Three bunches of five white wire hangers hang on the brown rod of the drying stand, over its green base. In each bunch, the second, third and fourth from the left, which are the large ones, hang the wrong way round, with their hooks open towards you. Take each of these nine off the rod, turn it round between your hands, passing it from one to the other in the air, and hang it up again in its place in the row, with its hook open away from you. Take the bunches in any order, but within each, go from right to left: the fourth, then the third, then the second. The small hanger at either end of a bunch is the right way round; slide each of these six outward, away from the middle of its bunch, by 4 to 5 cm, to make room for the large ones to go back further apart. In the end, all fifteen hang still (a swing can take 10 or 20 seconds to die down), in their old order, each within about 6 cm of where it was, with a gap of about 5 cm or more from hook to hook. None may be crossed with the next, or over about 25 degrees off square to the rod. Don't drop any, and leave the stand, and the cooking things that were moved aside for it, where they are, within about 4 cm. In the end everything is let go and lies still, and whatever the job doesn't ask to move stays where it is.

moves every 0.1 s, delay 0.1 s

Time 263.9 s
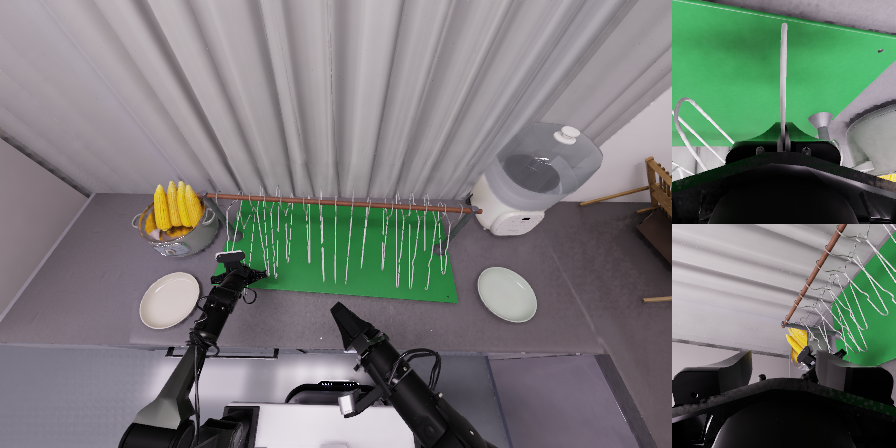C558 R502613274439518577529596501059 L422686322484573566401490487002

L483467432501513533499
L480464430501512536499
L479462433503511536499
L479462436504509536499
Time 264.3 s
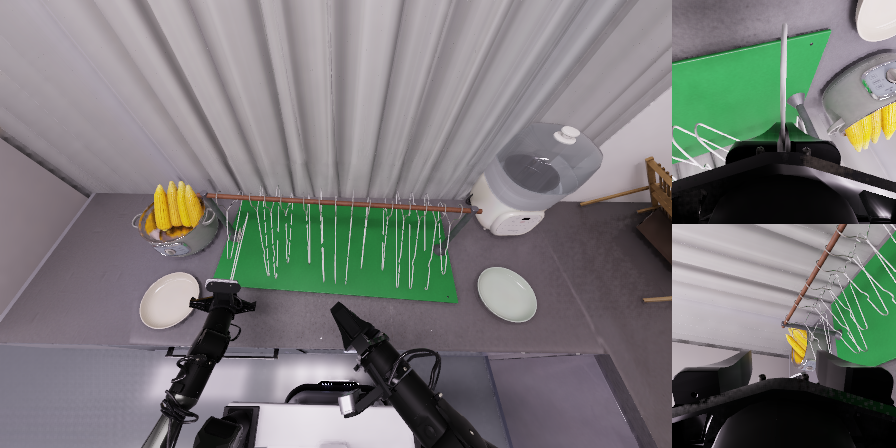C558 R502613274439518577529596501059 L418670297471560574411455501002

L481461447507509535499
L483459456510509534499
L491460473512509531499
L498461485513509529499
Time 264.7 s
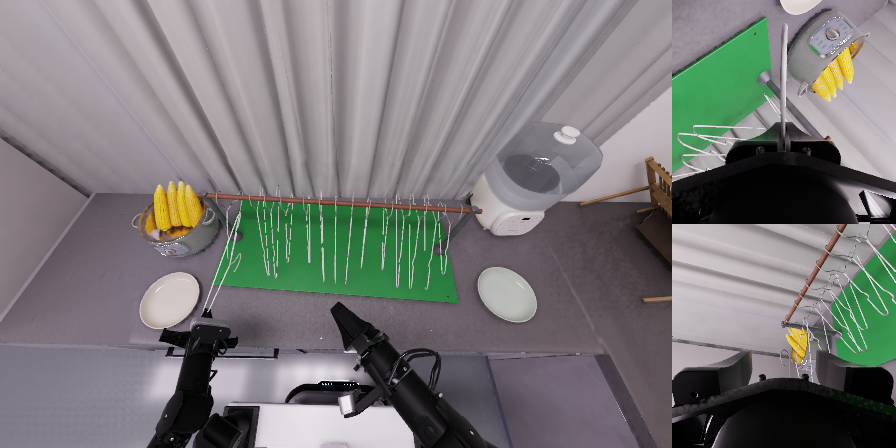C558 R502613274439518577529596501059 L414655280467537587429430504002

L513465502512512526499
L526468512512514524499
L540468519511516522499
L550468523511518520499
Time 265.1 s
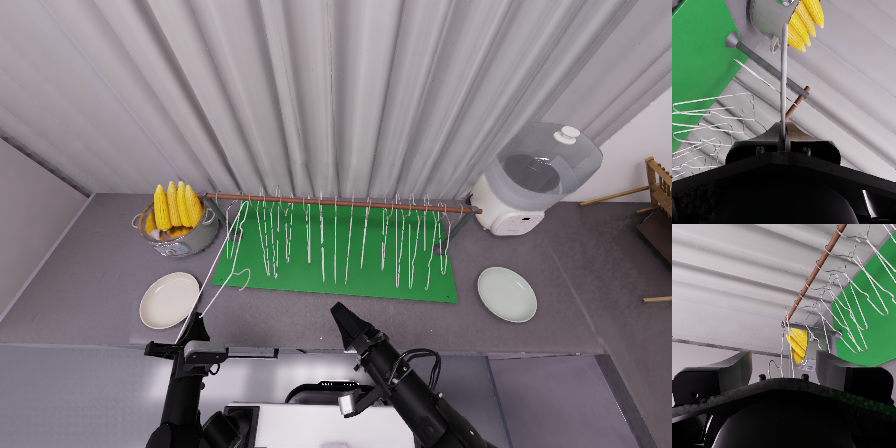C558 R502613274439518577529596501059 L419644278476518595442418501002

L557469525511519519499
L561470526511519518499
L560473524510517516499
L556477521509515515499
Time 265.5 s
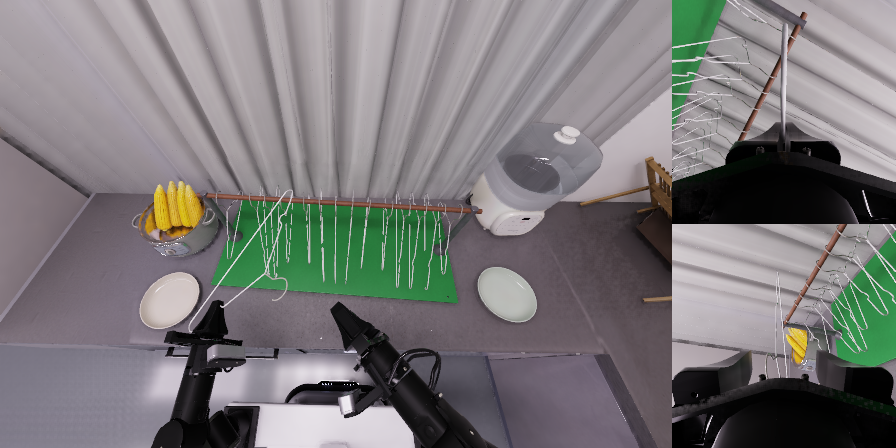C558 R502613274439518577529596501059 L438632284501501600457410501002

L544484518506511511499
L534489515504507509499
L522495513502503506499
L513497511501500504499
